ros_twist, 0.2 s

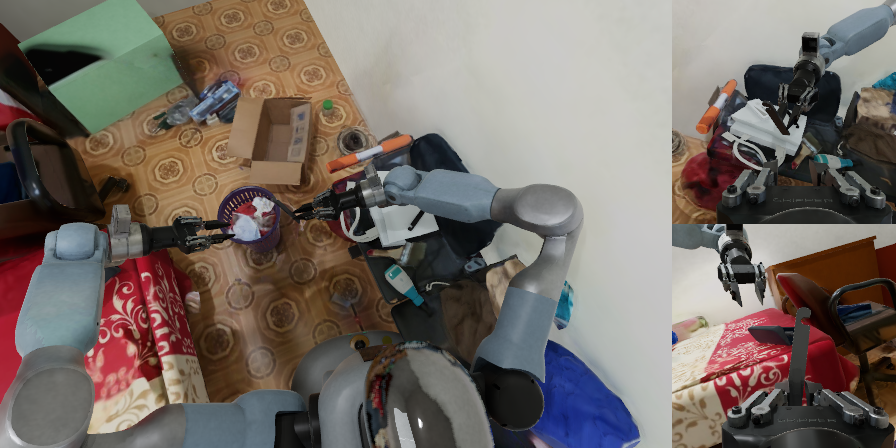R 480 139 344, -7 98 -18, 96 1 -28, 18. L 431 300 429, 17 -84 -52, -91 -33 24, 33. Camera 116 87 1230, 34 -5 -94, -16 -99 0

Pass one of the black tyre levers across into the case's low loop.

right_twist: {linear: {x: -0.078, y: 0.019, z: 0.137}, angular: {x: 0.50, y: -0.16, z: 0.40}}
right_gripper: {position: 0.005}
left_twist: {linear: {x: 0.017, y: -0.142, z: 0.123}, angular: {x: -0.51, y: -0.14, z: 0.00}}
left_gripper: {position: 0.034}
